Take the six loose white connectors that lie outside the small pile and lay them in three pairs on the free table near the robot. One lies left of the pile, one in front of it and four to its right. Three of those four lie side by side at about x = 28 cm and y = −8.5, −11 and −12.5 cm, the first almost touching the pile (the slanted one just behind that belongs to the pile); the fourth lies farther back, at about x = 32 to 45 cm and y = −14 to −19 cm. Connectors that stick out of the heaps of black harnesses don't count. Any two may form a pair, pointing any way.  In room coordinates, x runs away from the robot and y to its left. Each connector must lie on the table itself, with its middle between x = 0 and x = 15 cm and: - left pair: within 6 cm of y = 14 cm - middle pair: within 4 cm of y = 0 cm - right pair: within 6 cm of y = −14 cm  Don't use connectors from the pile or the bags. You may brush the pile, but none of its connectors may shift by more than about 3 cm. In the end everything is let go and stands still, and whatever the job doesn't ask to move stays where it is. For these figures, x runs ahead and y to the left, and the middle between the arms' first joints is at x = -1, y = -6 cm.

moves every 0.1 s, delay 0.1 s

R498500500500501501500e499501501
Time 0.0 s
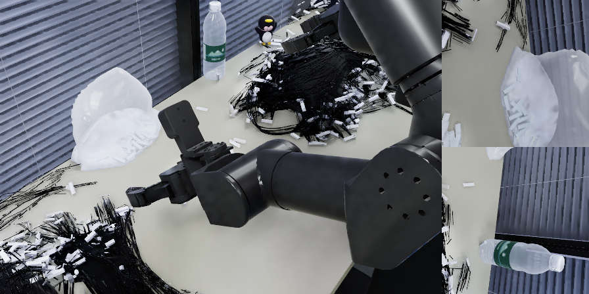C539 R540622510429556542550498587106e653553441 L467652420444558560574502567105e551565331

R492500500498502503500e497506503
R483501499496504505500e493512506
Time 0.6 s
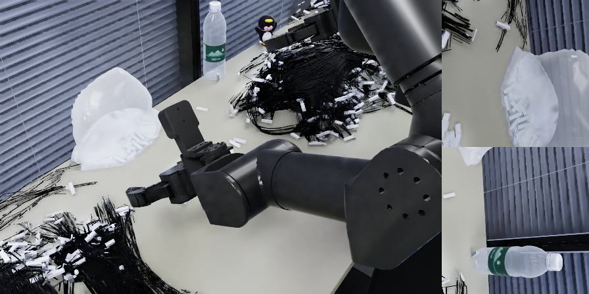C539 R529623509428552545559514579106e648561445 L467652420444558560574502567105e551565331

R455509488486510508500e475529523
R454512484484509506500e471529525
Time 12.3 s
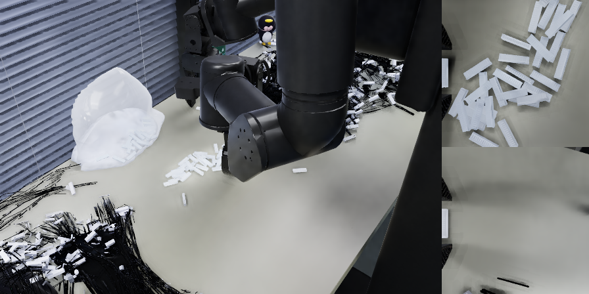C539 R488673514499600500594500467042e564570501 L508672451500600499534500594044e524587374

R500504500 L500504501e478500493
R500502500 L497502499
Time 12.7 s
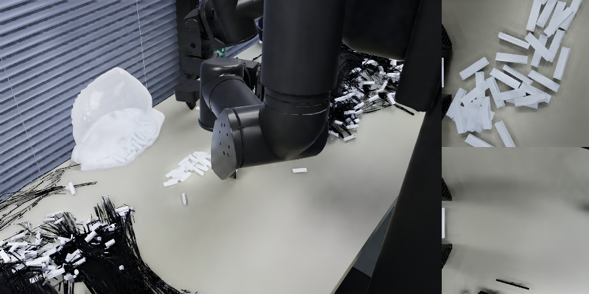C539 R488674514500600500594500467037e563570500 L508673452500600499534501594039e519587373

R500500500500500500468 L501500500500500500466e496500498
R501500500500500499472 L501500500500500500472
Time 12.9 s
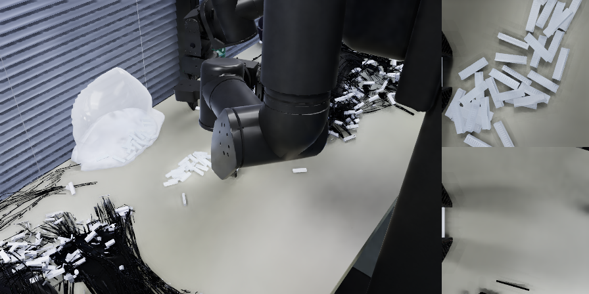C539 R488674514499600500594500467030e563570500 L508673452500600499534501594029e519587373

R501500500500500499472 L499500500500500500472
R500500500500500500472 L499500500500500500472
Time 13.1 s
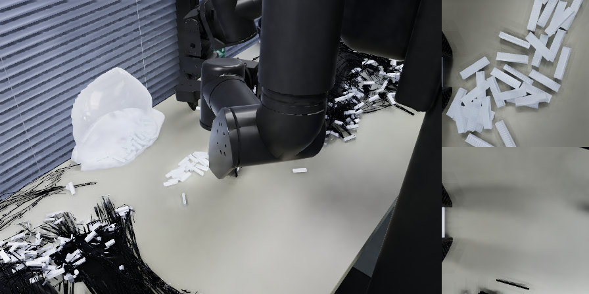C539 R488674514500600500594500467030e563570500 L508673452500600499534501594029e518587373

R500496500 L500495500
R500491500 L500491500
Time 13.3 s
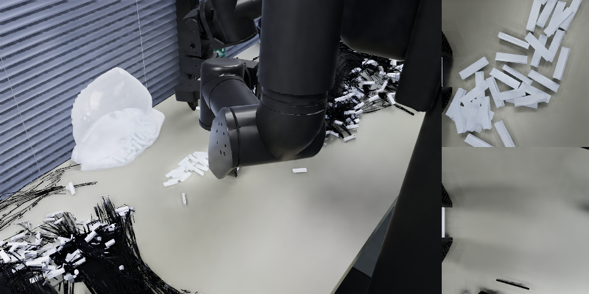C539 R488674514500600500594500467030e563570500 L508673452500600499534501594029e518587373

R500484500 L500484500
R500480501e508495515 L500480499e486498491
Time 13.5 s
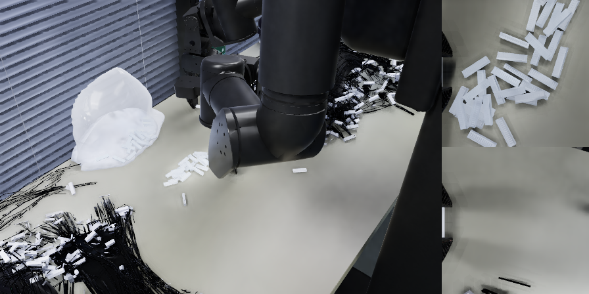C539 R488672514500600500594500467030e564570501 L508670452500600499534501594029e518587372

R499487501e504495512 L500487500e485498493
R499495503 L499496500
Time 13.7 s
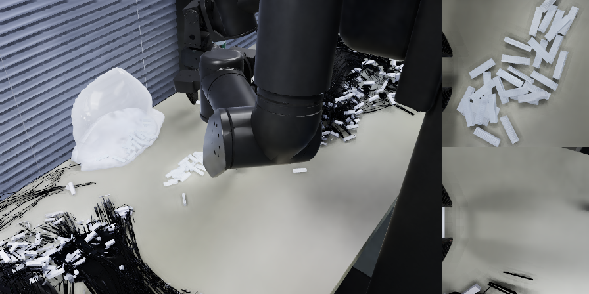C539 R488668514500600499594500467030e566570503 L508667452500600499534501594029e516587371

hold
hold
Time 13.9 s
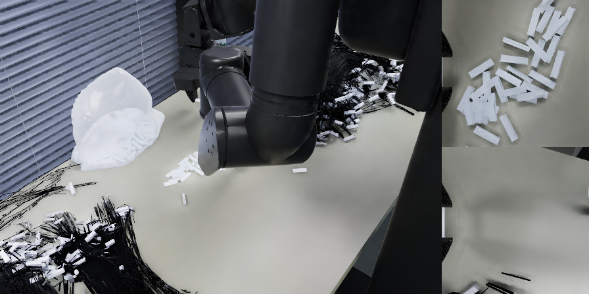C539 R488668514500600500594500467030e566569504 L508666452500600499534501594029e515587371

hold
hold
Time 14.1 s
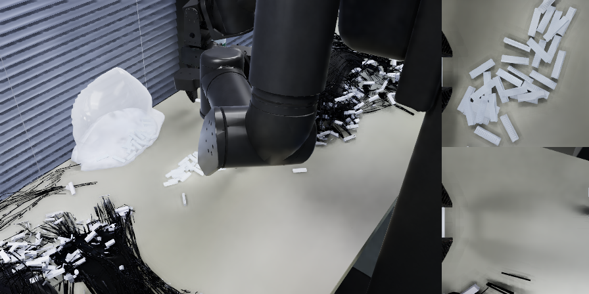C539 R488668514500600500594500467030e566569504 L508666452500600499534501594029e515587370

hold
R507498492500498500490 L499500494
R513497484500496500490 L499500488500498500490
R525497468500494500490 L499500475500497500490
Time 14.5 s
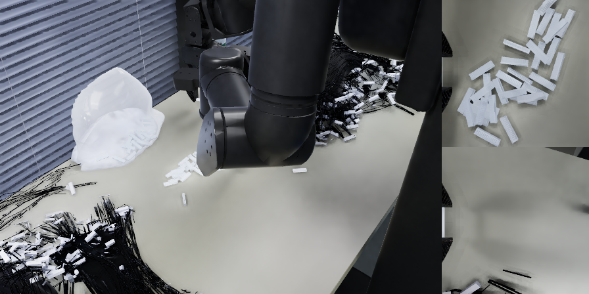C539 R489667513500600500595500469030e568570505 L507666450500600499534501594029e515587369

R534496457500493500490 L499499467500497500490e493493465
R541496448499491500490 L498499457500496500490e491489456
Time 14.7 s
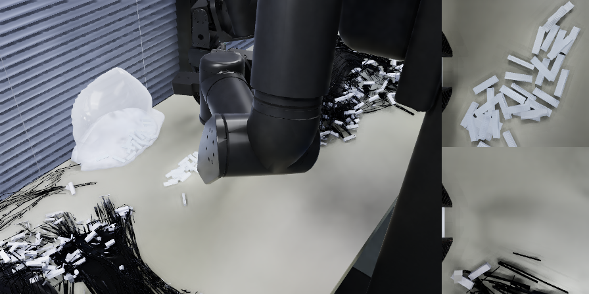C539 R496665504500600501596501474030e576572506 L507666443500600499531501595029e514585361

R543495446499490500490 L499499453500497500490
R546497447499489499490 L500499449500496499490
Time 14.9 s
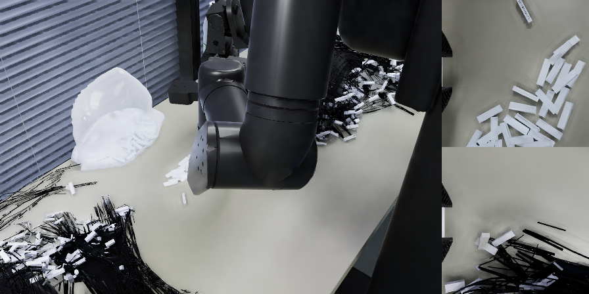C539 R505664494499600501598501480030e584574506 L506666434500600500529500596029e513583352

R549500449499489499490e531501504 L498498450500495499490
R552502453499490500490e531499504 L498499452499495500490
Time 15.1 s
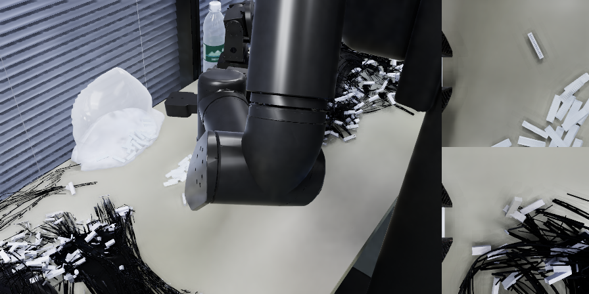C539 R512664487500600501599500486030e589574506 L506665426500600500526500597029e513580345

R553503455500489500490 L499499455500496500490
R551504456499490499490 L499501460500496500490
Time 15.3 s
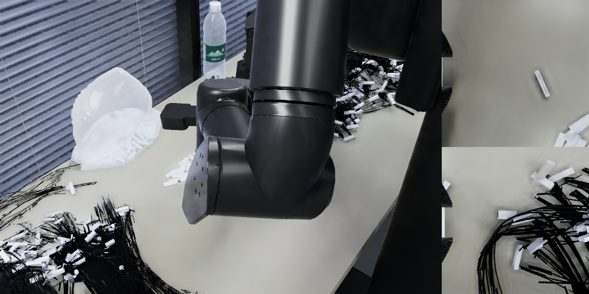C539 R522664478499600501600501493030e595574507 L505665417500600500523500597029e513576337

R550504458499490499490 L498502462499496500490
R543506465499492499490 L500507470500497500490
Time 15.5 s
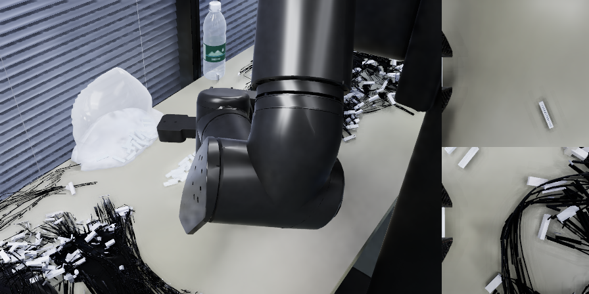C539 R531665470500600501600500500030e601574506 L505665409500600500520500598029e513571331

R538509468499493499490 L499512476500497500490
R525515479499495500490 L500514485
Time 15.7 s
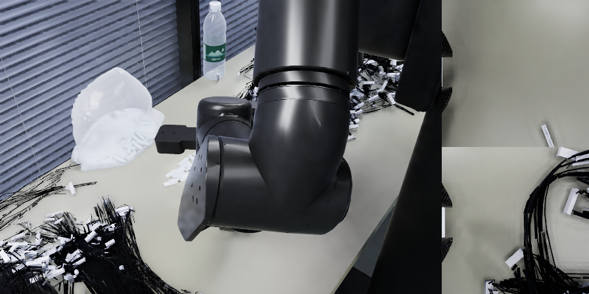C539 R539666463500600501600500505030e605574504 L505667404500600501518499598029e513568327

R518520485499496500490 L499515491499498500490
R509518495 L500512496
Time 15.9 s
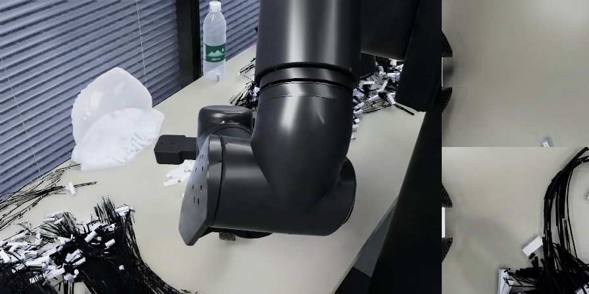C539 R544669459499600500600501509030e607575503 L504669402500600500517500599029e514568326

R504514498 L501509499
R500508499500500500515 L500506500500500500515
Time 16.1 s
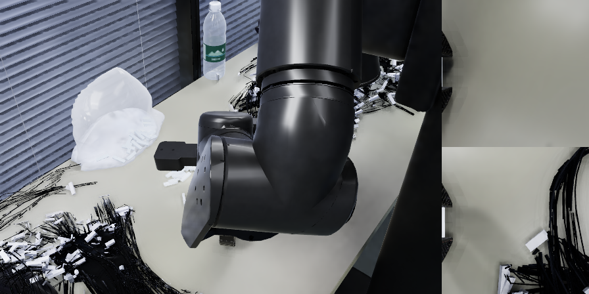C539 R545672458500600500599500510030e607575502 L504672401500600500516500599029e514568327

R500504500500500499515 L500504500500500500515
R500501499500500500513e495500502 L500502500500500500513
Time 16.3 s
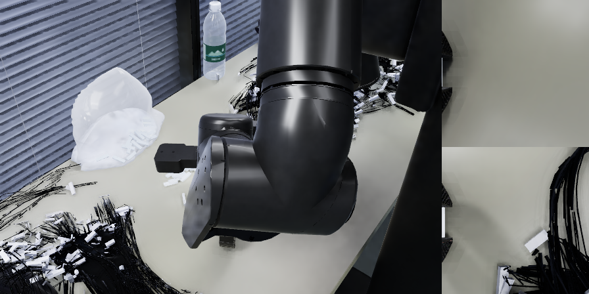C539 R545674458500600500599500510034e607576502 L504673401500600500516500599034e514568327

R499500500500500500505 L501501501500500500506
hold
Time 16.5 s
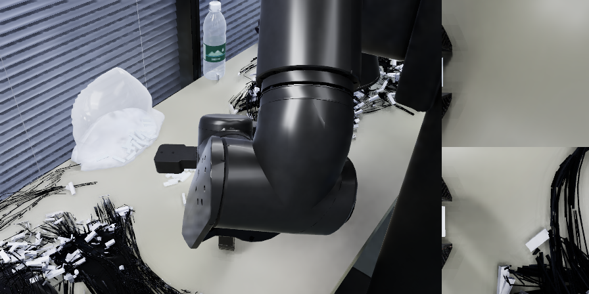C539 R546674458500600500600500510042e606576502 L504673401500600500516500599042e514568327

hold
hold
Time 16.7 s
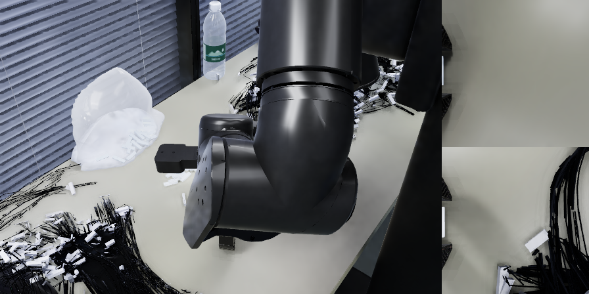C539 R545674459500600500599500510042e606576502 L505673401500600500516500599043e514569327

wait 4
R500492500 L500492500
R500484500500501500500 L500485500
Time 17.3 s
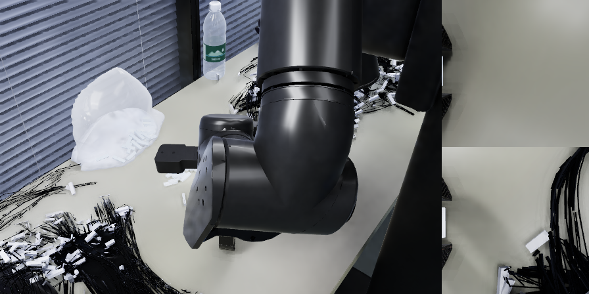C539 R545673458500600500599500510042e606575503 L505672401500600500516500599043e514568327

R486477508500509501500 L491478510500497500500
R473475515500516500500 L482474519500493500500
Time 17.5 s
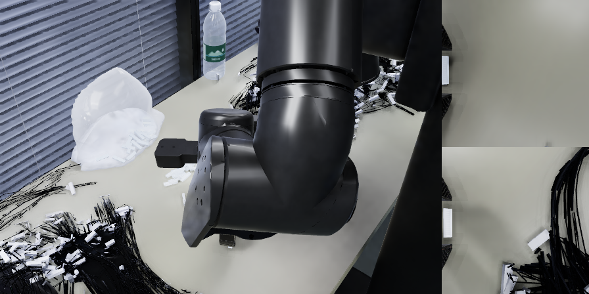C539 R545670458501600500600499507042e606575503 L505669401500600499516501599043e514568327

R456483522501522501500 L469482534501490501500
R447493525501526502500 L463492541501488501500
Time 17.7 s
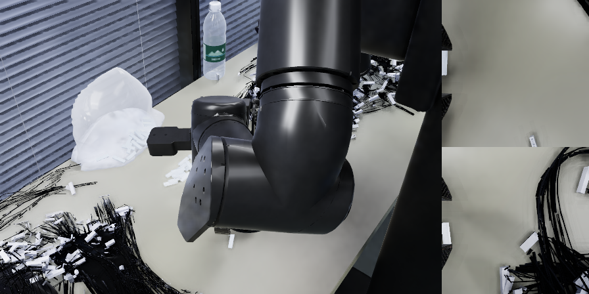C539 R536665463501600500600499490042e602577502 L499664408501600499508501600043e513571331

R446500528500530501500 L460498543501487501500
R447501528500531500500e458508484 L461501542501487501500
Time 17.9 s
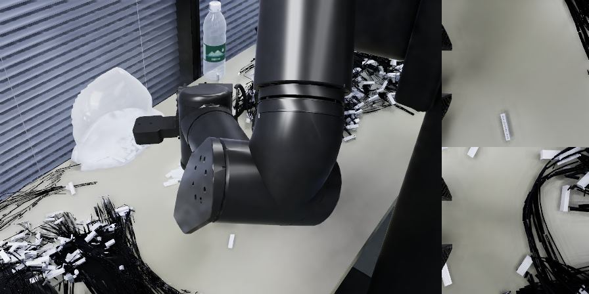C539 R526665468500600499595500470042e595579498 L492664416500600499499501600043e512576338

R455506525501529500500e460506483 L468507535501487500500
R461511522501526501500 L474511528501488500500
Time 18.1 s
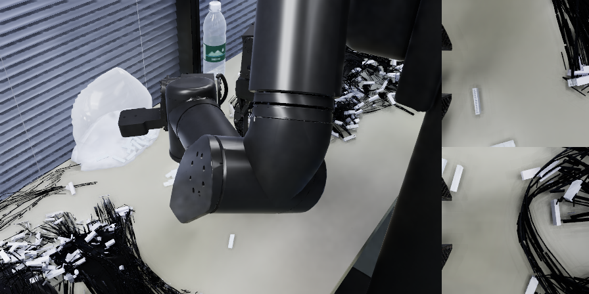C539 R516665473500600500587500450042e587580494 L485665424500600500490500600043e511580345

R478514513500519500500 L484513515500491500500
R490514508500513499500 L490512509500494500500e493503511
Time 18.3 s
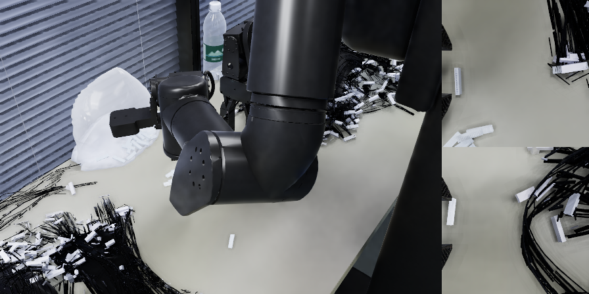C539 R510668476499600500578501438042e582581490 L481667428500600500484500599043e511582350

R499510503500507499500 L496507503e493500504
R501504501 L498502501
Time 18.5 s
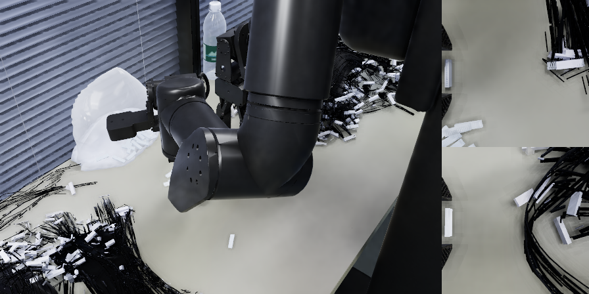C539 R509670476499600500576500435042e581582489 L481669428501600500481500598043e510582352

hold
hold
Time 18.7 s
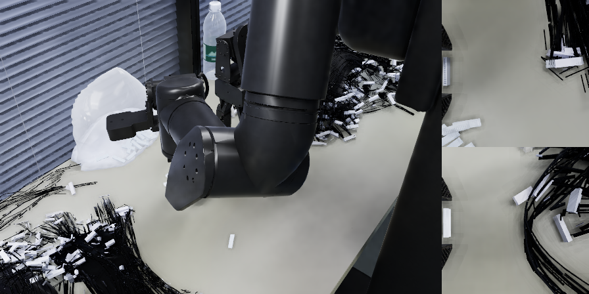C539 R509670476500600500575500434042e581582488 L481669428500600500481500598043e509582352

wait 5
R500506501 L500505500
R500511501 L500511500
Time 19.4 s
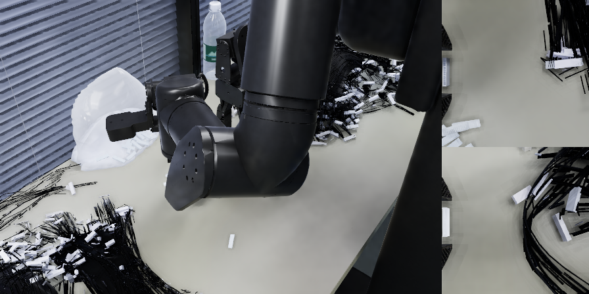C539 R509671476499600500575501433042e581582488 L480670428501600500481500598043e509582352

R502510500 L500510500
R502507499 L501507500
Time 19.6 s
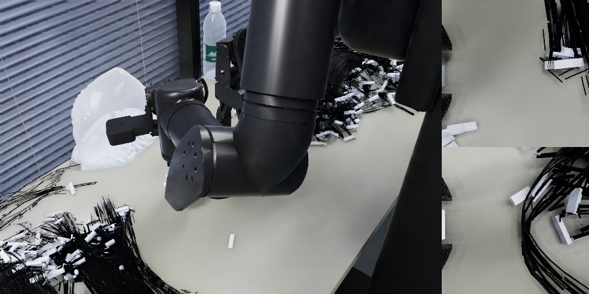C539 R509673477499600500574501433042e581582487 L480672428500600500481500598043e509582352

R500504499500500500460 L501503501500501501460
R500502499500500499460 L501501500500501501460
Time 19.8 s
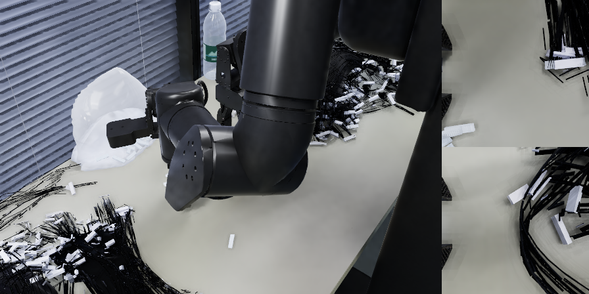C539 R510674477500600501574501433033e581582486 L480673428500600500481500598033e509582353

R500500499499500500468 L501500501500500500467
R501500499499499500472 L501500500500500500472
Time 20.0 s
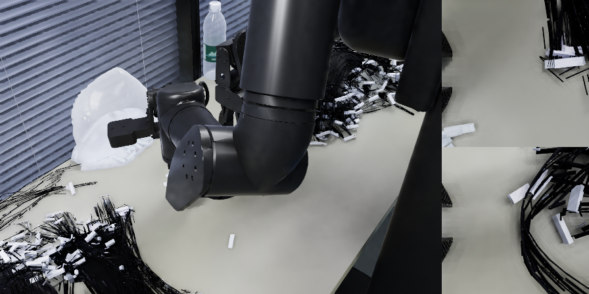C539 R509674477500600500574500433030e581582486 L480673428500600500481500598030e509582353

R501500499500499500472 L501500500500500500472
R501500500500500500472 L501500500500500500472
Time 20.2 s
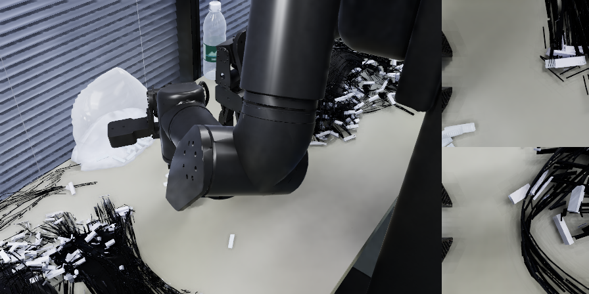C539 R509674477500600500575500433030e581582486 L480673428500600500481500598030e509582353

R501496500 L501495500
R500491499 L500491500
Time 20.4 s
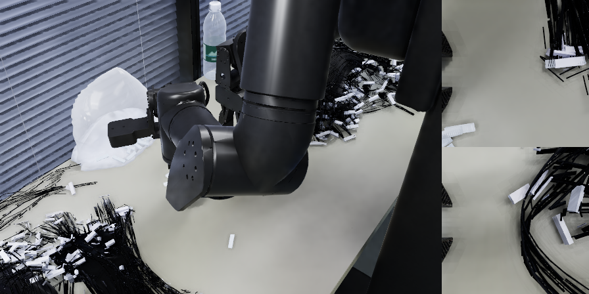C539 R510674476500600500574500433030e581582486 L480673428500600500481500598030e509582353

R499484500 L499484500
R498479501e496494515 L499480499e492495492
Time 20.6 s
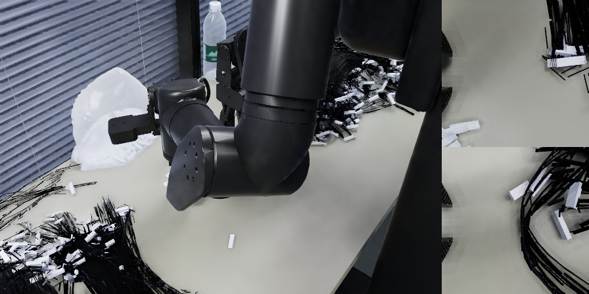C539 R510672476500600500574500433030e581582487 L481671428500600500482500598030e509582352

R498486501e496495512 L499487500e492496494
R497494502 L499496501
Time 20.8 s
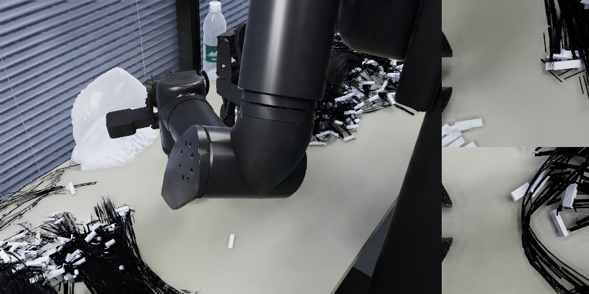C539 R510668476500600500574500433030e581581489 L480667428500600500481500598030e508581351

hold
hold
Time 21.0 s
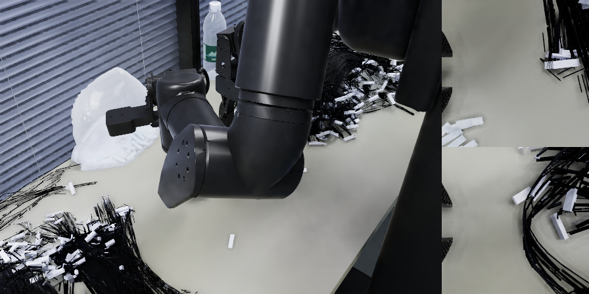C539 R510668476500600500574500433030e580581490 L480666428500600500481500598030e507581350

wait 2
R504499491500494500490 L504499494500502500490
R509498481500489500490 L508499489500504500490
R517497464500484500490 L515499478500507499490
